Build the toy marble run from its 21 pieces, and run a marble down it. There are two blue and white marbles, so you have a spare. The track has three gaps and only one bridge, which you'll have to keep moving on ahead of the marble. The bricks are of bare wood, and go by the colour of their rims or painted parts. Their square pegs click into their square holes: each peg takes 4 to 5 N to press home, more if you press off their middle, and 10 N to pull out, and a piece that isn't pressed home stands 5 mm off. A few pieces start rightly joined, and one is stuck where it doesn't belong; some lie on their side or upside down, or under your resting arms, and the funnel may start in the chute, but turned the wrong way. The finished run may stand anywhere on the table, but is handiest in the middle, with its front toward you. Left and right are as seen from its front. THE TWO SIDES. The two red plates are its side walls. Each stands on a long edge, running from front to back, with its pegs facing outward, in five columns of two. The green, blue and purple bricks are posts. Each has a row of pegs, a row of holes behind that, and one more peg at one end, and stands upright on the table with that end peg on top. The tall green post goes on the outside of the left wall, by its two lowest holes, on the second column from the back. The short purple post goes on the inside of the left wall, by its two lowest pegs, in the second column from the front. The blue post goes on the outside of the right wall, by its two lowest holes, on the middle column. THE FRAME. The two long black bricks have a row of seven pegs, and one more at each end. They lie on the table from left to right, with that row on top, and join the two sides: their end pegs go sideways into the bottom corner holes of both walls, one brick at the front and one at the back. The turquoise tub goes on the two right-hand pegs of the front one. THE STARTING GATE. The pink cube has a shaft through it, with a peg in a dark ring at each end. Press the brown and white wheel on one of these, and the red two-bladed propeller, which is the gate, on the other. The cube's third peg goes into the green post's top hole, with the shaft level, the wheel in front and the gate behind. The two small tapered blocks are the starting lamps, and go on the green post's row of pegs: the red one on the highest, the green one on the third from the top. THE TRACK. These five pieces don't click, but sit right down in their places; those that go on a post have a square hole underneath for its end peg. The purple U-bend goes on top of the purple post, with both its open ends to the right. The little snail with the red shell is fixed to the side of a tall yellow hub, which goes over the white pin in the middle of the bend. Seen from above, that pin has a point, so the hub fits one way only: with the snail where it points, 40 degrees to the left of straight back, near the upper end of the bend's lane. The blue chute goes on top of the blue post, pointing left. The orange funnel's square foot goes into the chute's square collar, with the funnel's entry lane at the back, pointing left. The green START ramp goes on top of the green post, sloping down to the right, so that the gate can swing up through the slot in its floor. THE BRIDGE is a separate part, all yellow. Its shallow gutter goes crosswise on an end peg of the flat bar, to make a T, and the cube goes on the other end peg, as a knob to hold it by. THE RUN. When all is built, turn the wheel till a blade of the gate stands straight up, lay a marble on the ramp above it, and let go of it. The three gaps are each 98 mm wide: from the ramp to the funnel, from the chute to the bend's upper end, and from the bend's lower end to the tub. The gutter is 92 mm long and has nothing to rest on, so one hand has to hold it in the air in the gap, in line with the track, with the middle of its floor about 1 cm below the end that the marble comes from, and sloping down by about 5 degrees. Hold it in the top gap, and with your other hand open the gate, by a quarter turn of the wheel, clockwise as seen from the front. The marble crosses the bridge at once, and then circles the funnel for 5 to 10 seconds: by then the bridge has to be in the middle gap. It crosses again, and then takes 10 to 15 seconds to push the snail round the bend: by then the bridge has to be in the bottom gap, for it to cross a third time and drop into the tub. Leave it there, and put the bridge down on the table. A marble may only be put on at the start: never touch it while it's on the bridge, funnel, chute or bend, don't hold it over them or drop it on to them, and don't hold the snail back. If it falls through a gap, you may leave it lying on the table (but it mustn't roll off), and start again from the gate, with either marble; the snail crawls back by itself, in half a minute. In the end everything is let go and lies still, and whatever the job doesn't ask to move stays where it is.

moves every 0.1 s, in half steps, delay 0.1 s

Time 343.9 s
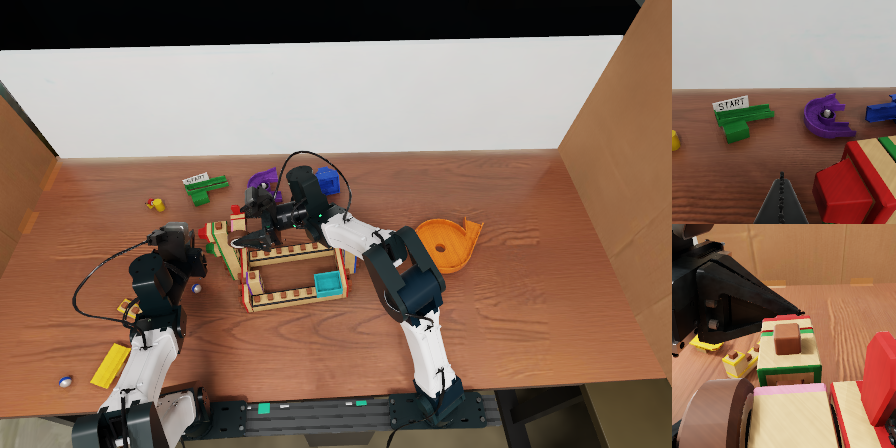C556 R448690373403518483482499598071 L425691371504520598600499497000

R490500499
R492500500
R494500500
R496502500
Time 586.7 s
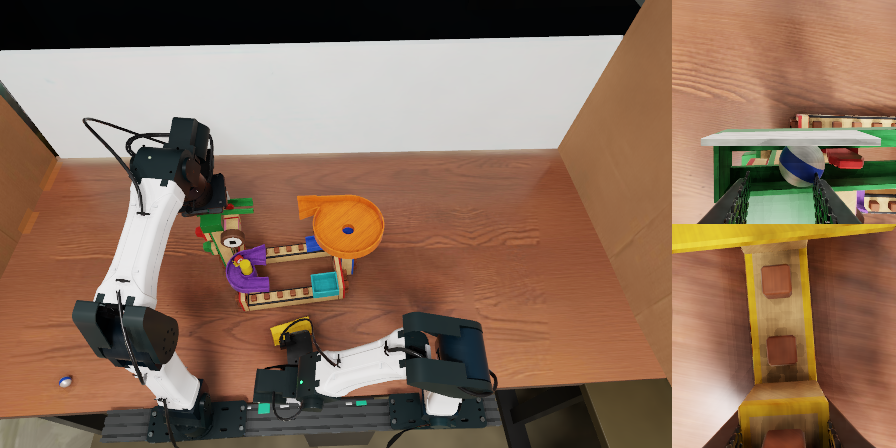C556 R487736309487591540595500532031 L437674378493591542599500516032

L490466463520482469500
L490476461524478459500
R500492500 L498492462523478453500
R500482500 L508500464519480451500
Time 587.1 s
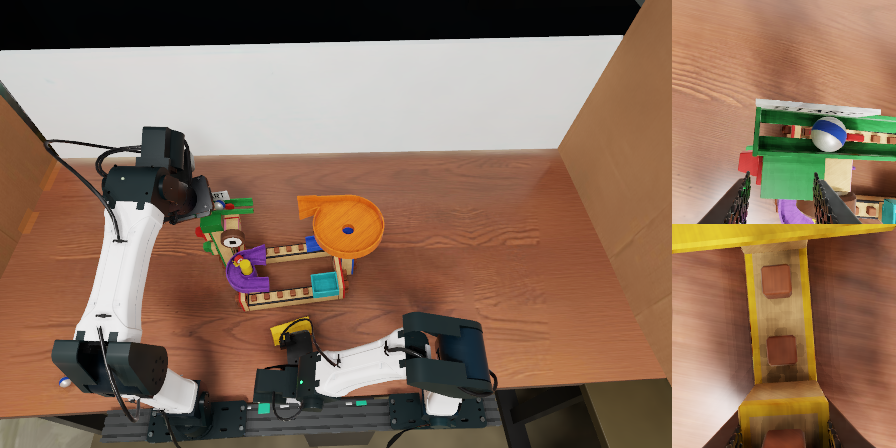C556 R487736309487591540595500532031 L434668372498584554596486524032

R498468502 L516506467519482449500
R494454504 L518510469519482449500
R488432505500500508490 L520514469519482449530
R484418507499502510490 L520514471519482449530
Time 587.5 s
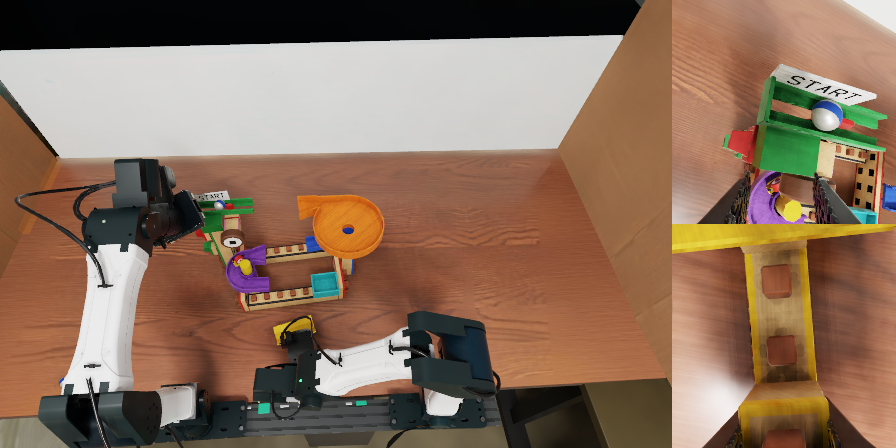C556 R489733309490591540595496532031 L433668366509575566587463531040

R481406509499506512490 L517516475515482451514
R481404509499510514490 L515516477513484455500
R481410509499512516490 L515514483510488459500
R481410513499514516490 L515516485510488461500
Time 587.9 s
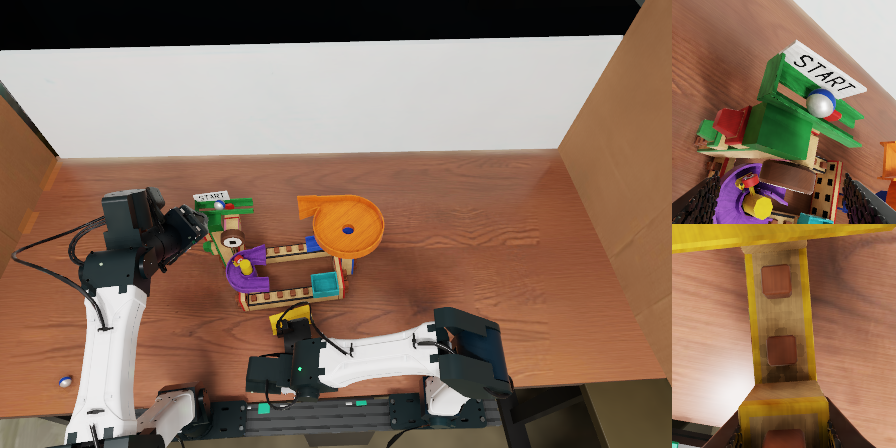C556 R487720310489591540595498530031 L434670362515563576574442534062

R483408519497514516490 L513514487510490463500
R483404523497514516490 L511516487510488463500
R482406531497512516490 L511516489510488463500
R482410537497510514490 L511516489510488463500
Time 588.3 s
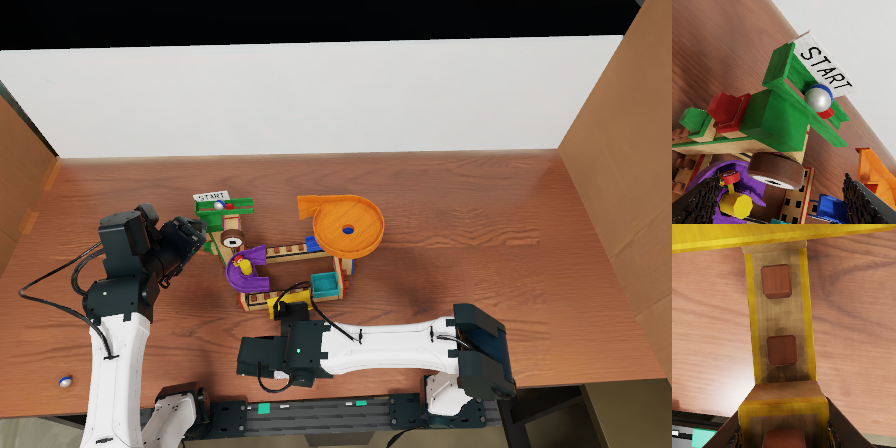C556 R486706314489591541597501524031 L435672359518553583562429533062

R484414541497508512490 L511518489510488463500
R487444525498504508490 L508514492506494472500
R484456529496500506490 L508514494504494472500
R488460539496500502490 L506512498508492470500
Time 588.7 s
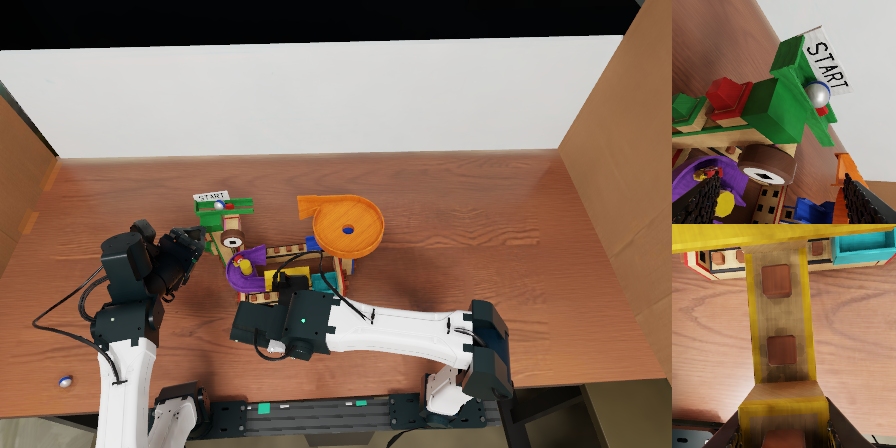C556 R484693320486590542598507518031 L435673357519544588549418530062

R483448553 L506520496508490466500
R484462533 L506516496504492472500
R482470539496494500490 L508516498504492472500
R481474549494494498490 L508514500508492472500
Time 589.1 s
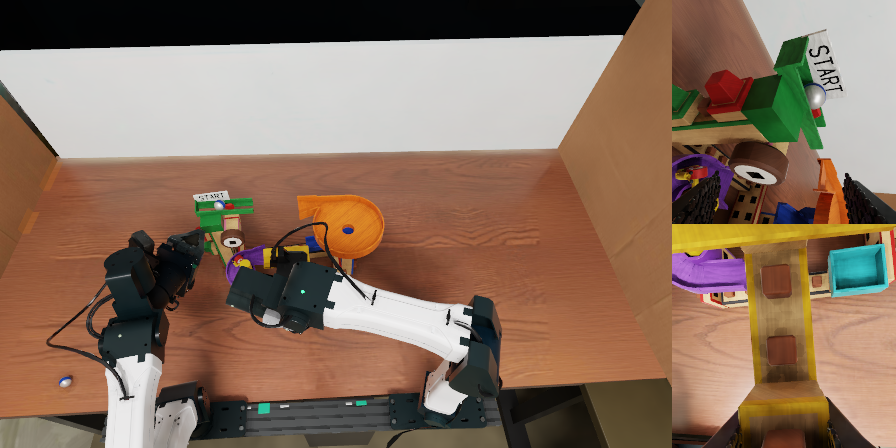C556 R483685329486589543599509515031 L436675356518535592538411526062

R478468567494496500490 L508522498510488469500
R483480543496494502490 L508520498503492474500
R482484543496492502490 L508520500503490474500
R477484551494492500490 L510518503508488472500
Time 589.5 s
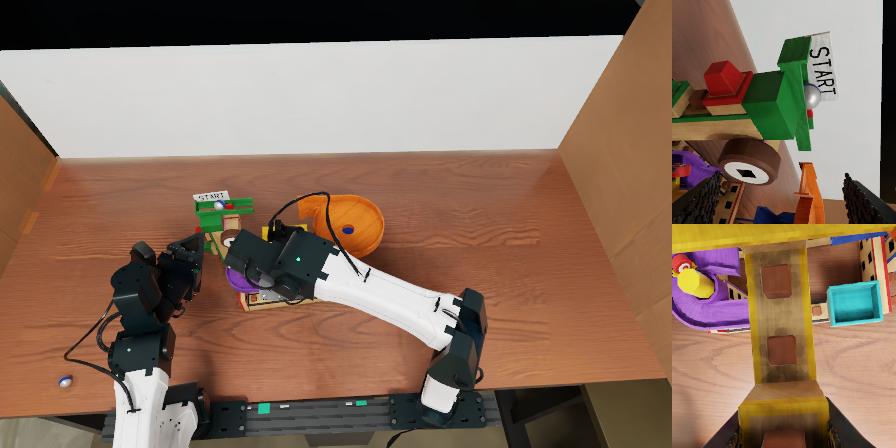C556 R481680339487589543599508513031 L437676355518525595526406520062

R476482567496494500490 L512524501508486470500
R476490571496492500490 L510530499508482464500
R476494571496492500490 L510530501512478461500
R479498551494490502490 L504526502508480466500
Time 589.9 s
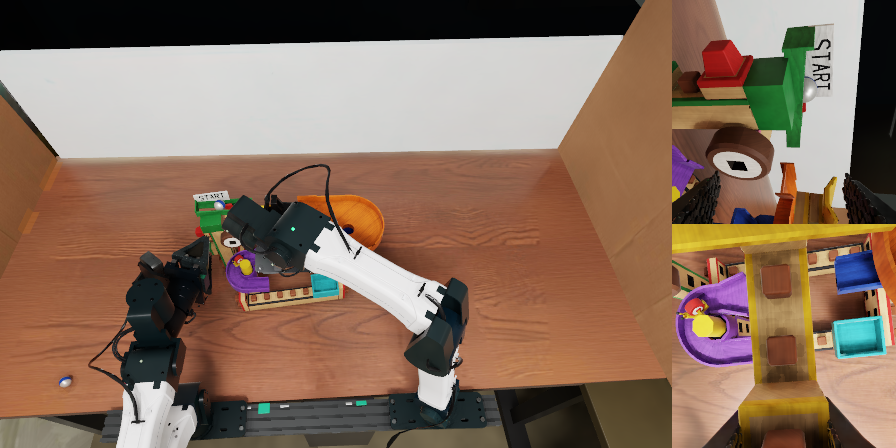C556 R478677351487589543599508512031 L440679355516514598512401512062

R480512541494490502490 L502532502506476464500
R480518535494490502490 L504530504510476465500
R478518529496492502490 L504530502506478468500
R481520521496494502490 L500534508502478472500
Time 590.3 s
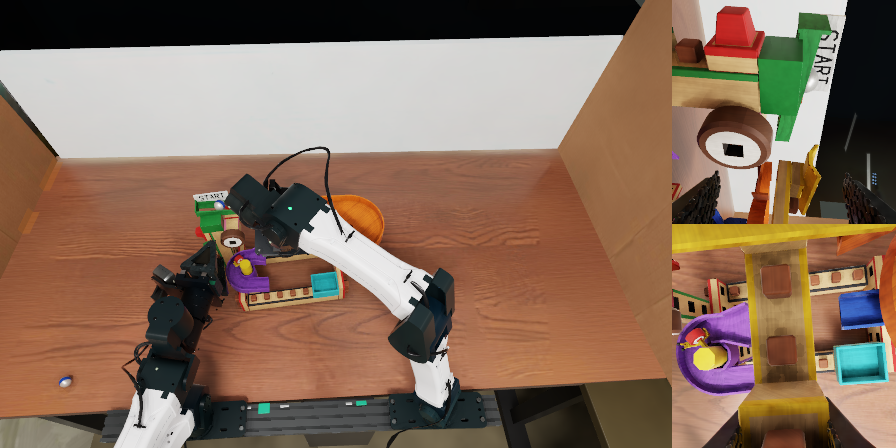C556 R477679359488590542599507513031 L444682354511503599495400503062

R481516513498494504490 L501528510503478476500
R483514511498494504490 L503534512501482480500
R487516509496496502490 L501538512497484484500
R492520504494496500490 L495530510495486490500
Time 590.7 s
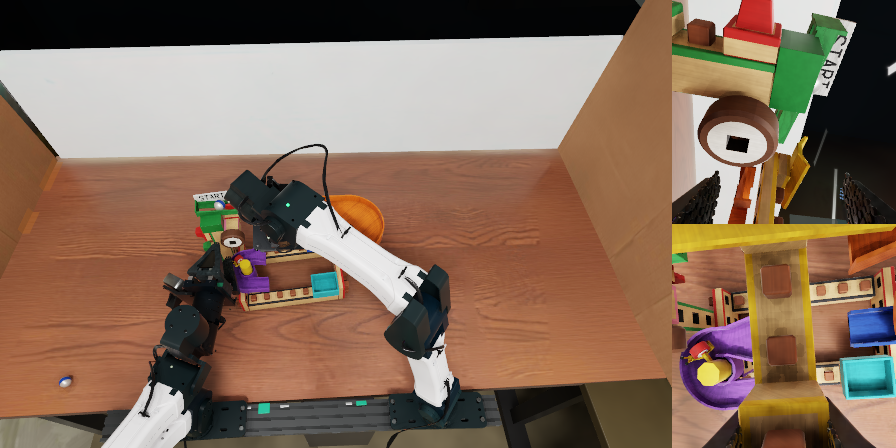C556 R476679362486589543599508514031 L446684355504495600482402496062

R490518501494496502490 L499526510494490494500
R490514499494496502490 L503520510498492494500
R492514500494496502490 L511524513496496494500
R492514500494496502490 L513530513494496496500
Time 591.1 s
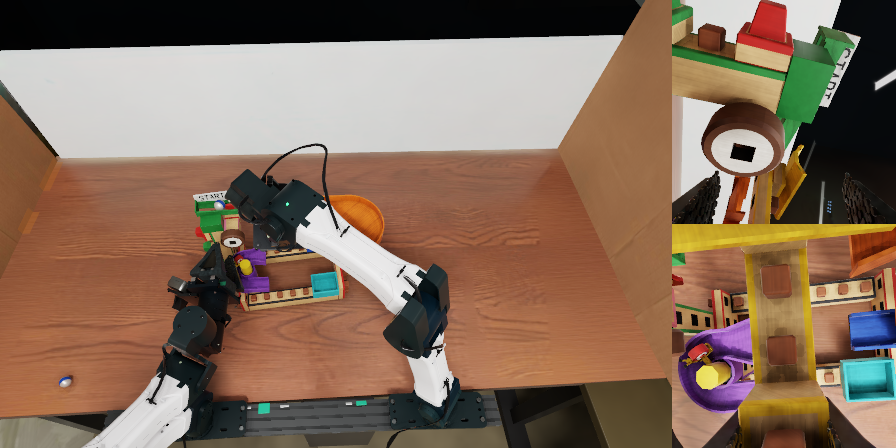C556 R475680363486589543599508514031 L446685357499493600477403493062

R492514498494496502490 L510524509494498498500
R492514498494496502490 L506520506494498500500
R492514498494496500490 L502514502
R492514498496496500490 L504512502
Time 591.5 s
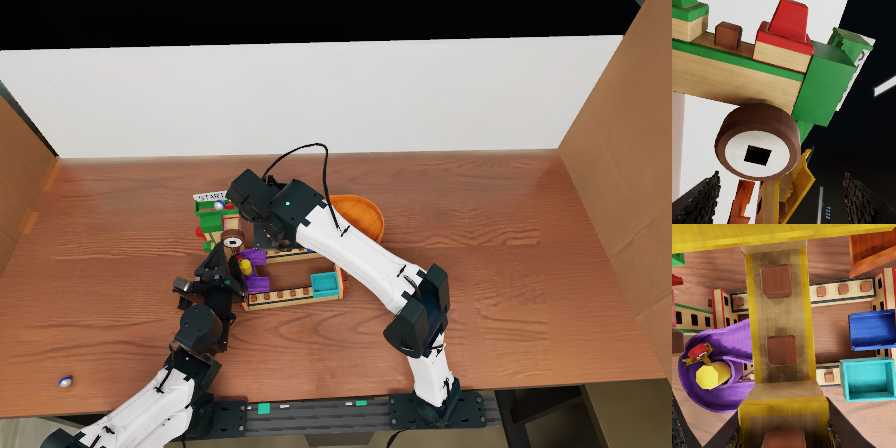C556 R476680363486590542599508514031 L447687358497494600476403493062

R492514498496496502490 L506512502
R492514498496496500490 L506510502
R494516498494496500490 L508510502
R494516496494496500490 L508510502
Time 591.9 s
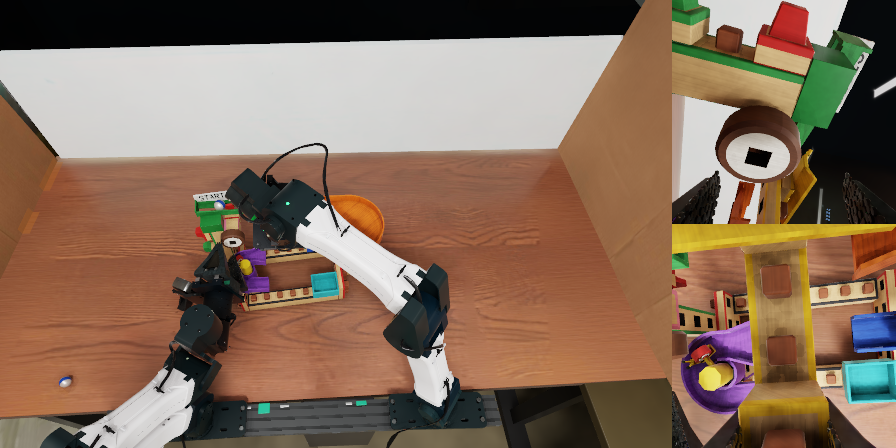C556 R475680363486589543599509514031 L447687358496494600476403493062

R494516496494496500490 L508510502
R494516496494496500490 L506510502
R494516496494496500490 L508510502
R494516496494496500490 L506510502
R496516498494498500490 L508510502
R498514498 L506510502
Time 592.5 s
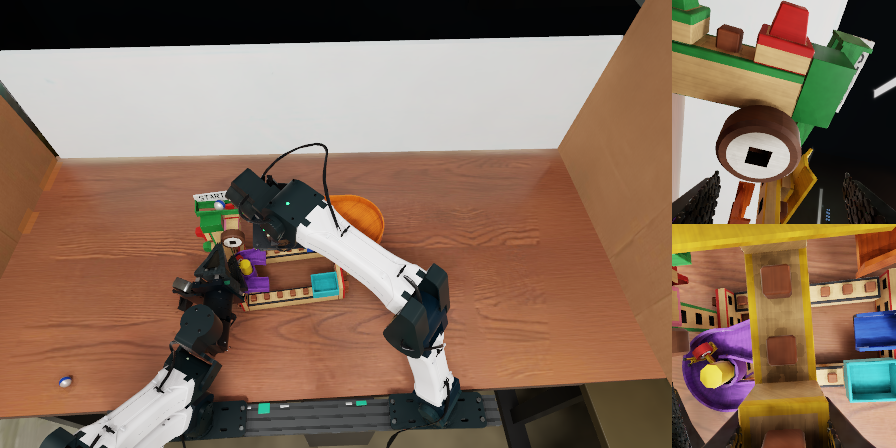C556 R475680363485590542598510515031 L447687358496494600476403493062

R498512500 L508510502
R498510500 L506510502
R500508500 L506510502
R500508500 L508510502
R500506500 L508510502
R500506500 L506510502
R500506500 L506510502
R500506500 L506510502
R500506500 L506510502
R500506500 L508510502
R500504500 L506510502
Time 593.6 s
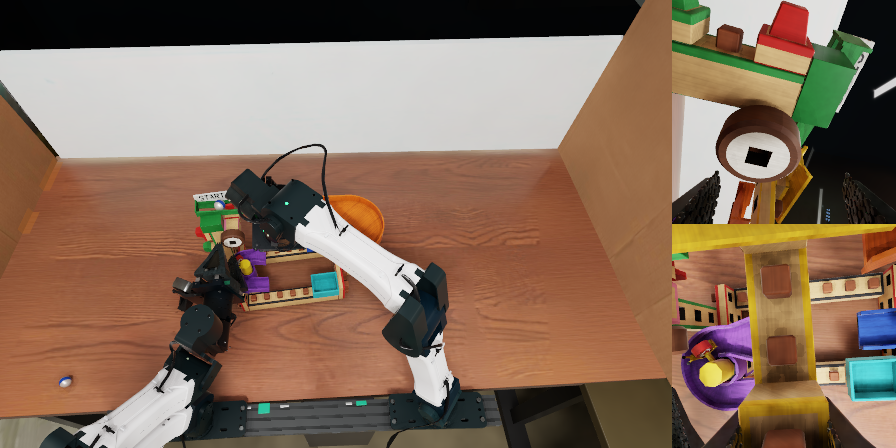C556 R474681362485590540598510516031 L447687358496494600476403493062

L506510502
L506510502
L506508502
R500508502502500498490 L507510510
R500512504 L507510518
R502516504 L509514525
R504514504 L508510529
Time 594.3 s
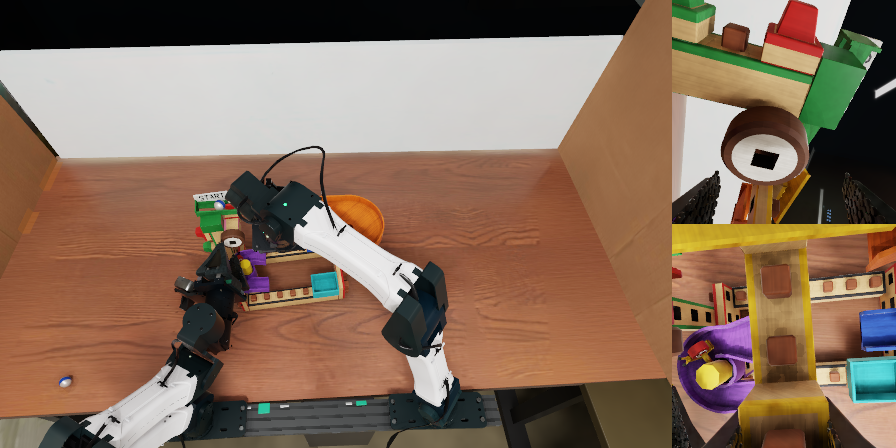C556 R474683363485591540598509516031 L447689359496495600476403494062

R506510502 L506502530
R506504502 L508496533
R504494502 L510486527
R504492502 L512480527504506498500
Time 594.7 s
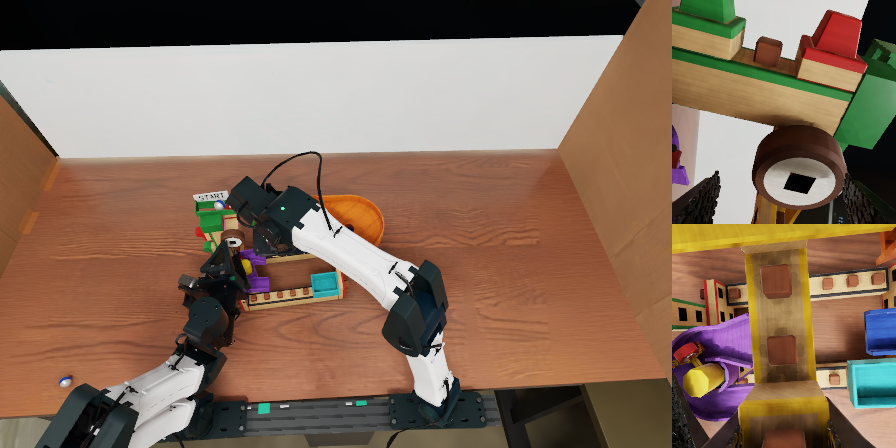C556 R474688363487591539598508516031 L447693362495499600477403497062

R504492502506502502490 L510480527504506498500
R504492500 L510482527504504498500
R504490500 L511482525504504498500
R504488502506502502490 L511482523504504498500
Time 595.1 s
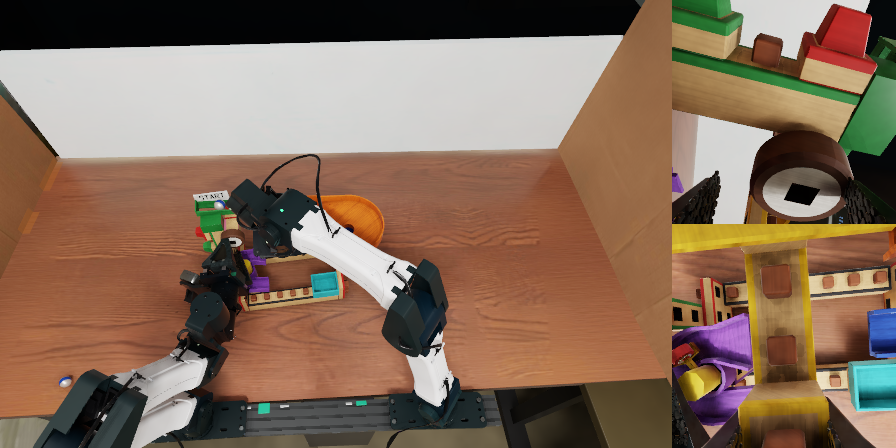C556 R474690363487591539598508516031 L447693364496498600477403497062

R504488500506502502490 L509484521
R504488500506502504490 L509484519
R504488500506502504490 L509484517
R504484500506502502490 L509484517
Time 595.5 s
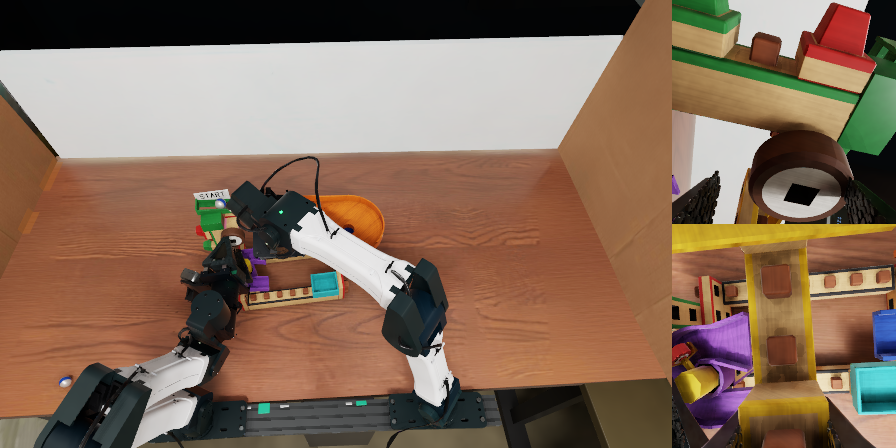C556 R473692363487591539599507516031 L448693365495498600477403497062

R504478498506502504490 L509484515
R504476500506502504490 L509484515
R504476500506502504490 L509484515
R504476500506502504490 L509484517
R504476500506502504490 L509484515
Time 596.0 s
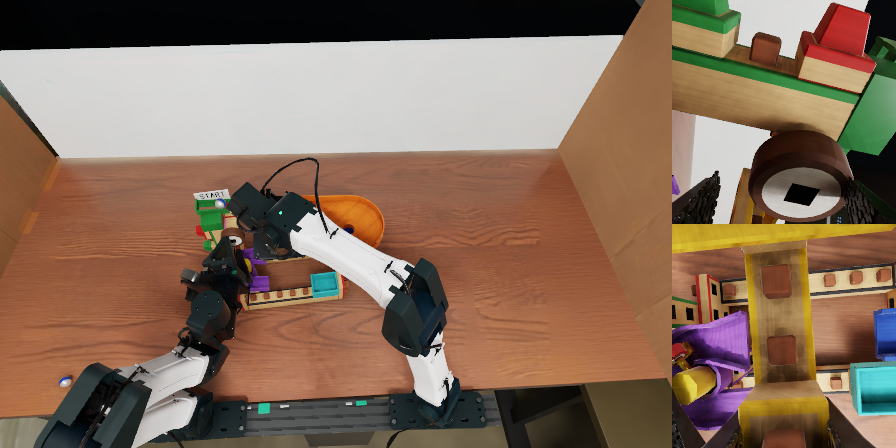C556 R474692363487591539599507516031 L448692365496498600477403497062

R504476500506502504490 L509488513
R504476500506502504490 L507490510
R504476500506502504490 L505492510
R504480500506502502490 L506492508
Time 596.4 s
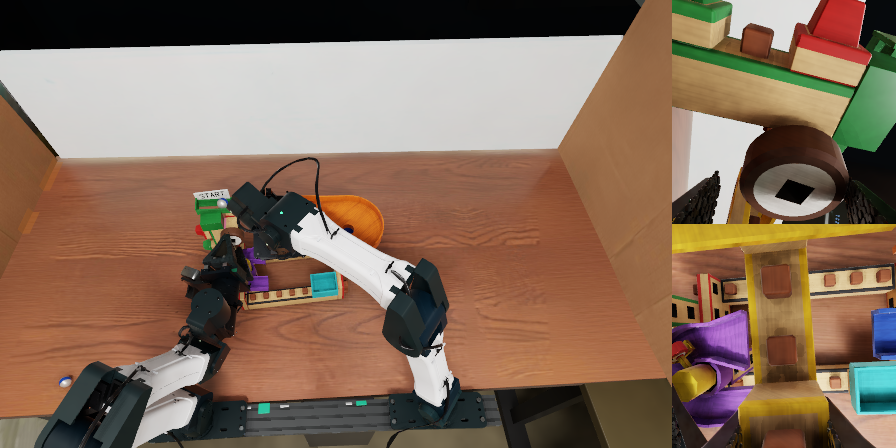C556 R474691363487591539598508516031 L448691366496497600477403496062

R502488500 L506494508
L506494508
L506494508
L506494508
